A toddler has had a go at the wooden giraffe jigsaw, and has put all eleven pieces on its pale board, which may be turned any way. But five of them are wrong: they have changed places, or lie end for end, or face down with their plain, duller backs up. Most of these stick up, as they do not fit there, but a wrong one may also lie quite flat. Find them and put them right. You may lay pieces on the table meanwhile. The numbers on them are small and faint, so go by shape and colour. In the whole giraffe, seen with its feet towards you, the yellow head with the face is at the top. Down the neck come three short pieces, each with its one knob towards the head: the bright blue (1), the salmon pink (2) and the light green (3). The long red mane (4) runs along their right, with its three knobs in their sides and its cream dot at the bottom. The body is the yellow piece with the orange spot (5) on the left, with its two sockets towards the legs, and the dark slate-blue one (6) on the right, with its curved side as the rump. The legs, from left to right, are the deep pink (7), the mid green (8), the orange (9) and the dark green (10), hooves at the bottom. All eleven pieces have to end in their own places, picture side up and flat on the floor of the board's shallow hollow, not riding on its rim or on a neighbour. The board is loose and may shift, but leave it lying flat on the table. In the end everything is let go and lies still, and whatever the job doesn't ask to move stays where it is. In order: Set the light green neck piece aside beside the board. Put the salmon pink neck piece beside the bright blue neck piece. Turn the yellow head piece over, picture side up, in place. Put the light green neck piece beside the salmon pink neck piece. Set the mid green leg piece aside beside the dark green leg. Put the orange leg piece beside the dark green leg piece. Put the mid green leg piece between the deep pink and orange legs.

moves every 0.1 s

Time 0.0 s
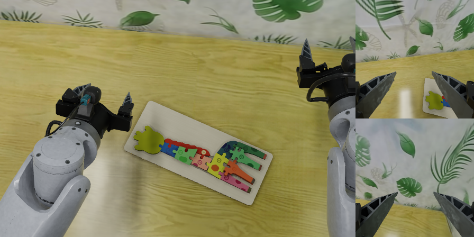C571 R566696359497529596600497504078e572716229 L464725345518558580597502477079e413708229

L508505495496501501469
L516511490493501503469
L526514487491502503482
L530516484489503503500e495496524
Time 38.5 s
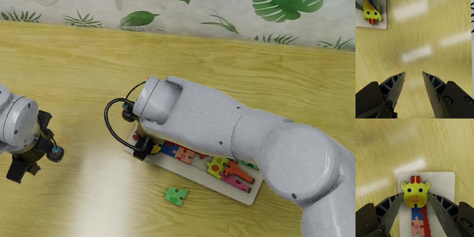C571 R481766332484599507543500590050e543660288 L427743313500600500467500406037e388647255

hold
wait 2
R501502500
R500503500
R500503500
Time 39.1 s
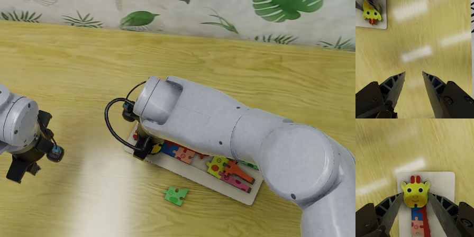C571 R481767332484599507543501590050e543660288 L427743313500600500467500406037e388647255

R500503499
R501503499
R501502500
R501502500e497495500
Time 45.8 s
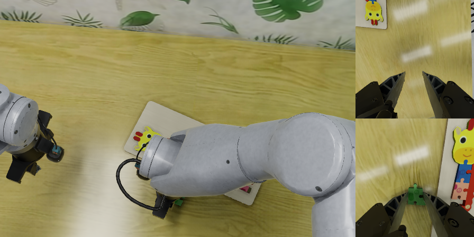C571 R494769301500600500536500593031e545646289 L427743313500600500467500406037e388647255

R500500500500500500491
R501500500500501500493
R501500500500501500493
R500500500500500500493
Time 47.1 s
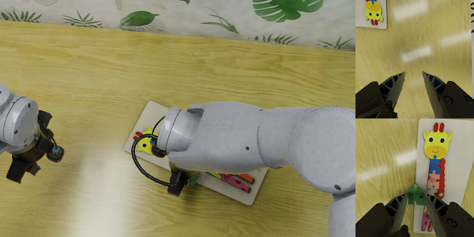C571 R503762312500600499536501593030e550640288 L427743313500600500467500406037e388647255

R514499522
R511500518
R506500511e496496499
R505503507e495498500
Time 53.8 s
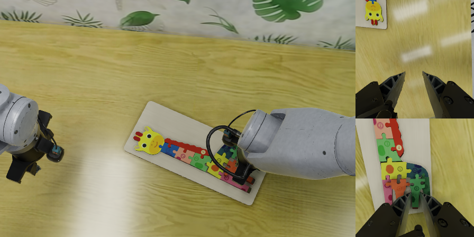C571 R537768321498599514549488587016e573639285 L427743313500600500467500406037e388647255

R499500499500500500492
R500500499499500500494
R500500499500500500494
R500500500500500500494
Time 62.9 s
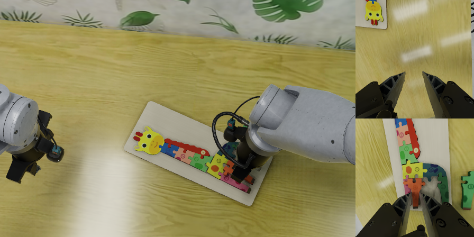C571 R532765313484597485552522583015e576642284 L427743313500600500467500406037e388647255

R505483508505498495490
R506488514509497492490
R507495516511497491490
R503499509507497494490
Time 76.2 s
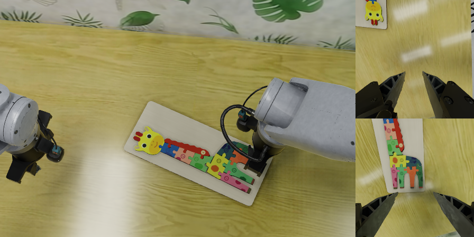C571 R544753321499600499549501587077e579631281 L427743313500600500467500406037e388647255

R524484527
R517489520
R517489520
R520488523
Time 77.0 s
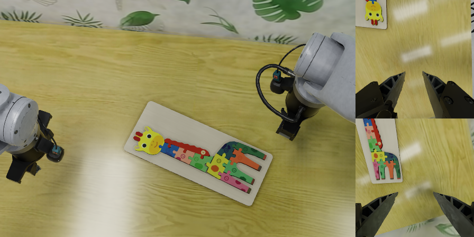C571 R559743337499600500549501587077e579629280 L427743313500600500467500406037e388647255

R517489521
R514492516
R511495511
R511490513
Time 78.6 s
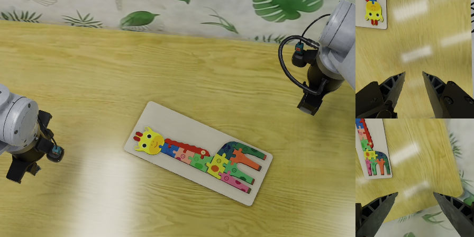C571 R568735346500600500549500587077e577629281 L427743313500600500467500406037e388647255

hold
hold
hold
hold
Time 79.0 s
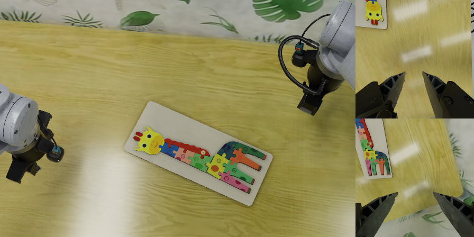C571 R568735346500600500549500587077e577629281 L427743313500600500467500406037e388647255

done
